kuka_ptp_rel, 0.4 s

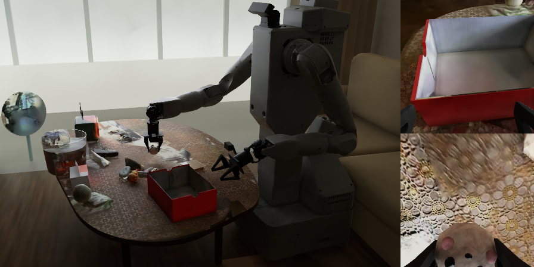R joints -28 -38 36 85 44 -36 89, 593 -266 67, 1 1 -100, 98 -20 1, 49. L joints -31 3 2 -125 4 27 0, 438 248 138, 92 2 -40, 2 -100 1, 90. Camera 1034 1712 892, -31 -89 -34, -94 33 0

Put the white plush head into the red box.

R: PTP_REL {A1 -3.67, A2 -0.71, A3 2.15, A4 5.44, A5 -0.52, A6 -3.76, A7 4.79}
R: GRIP(42.7)
L: GRIP(89.3)
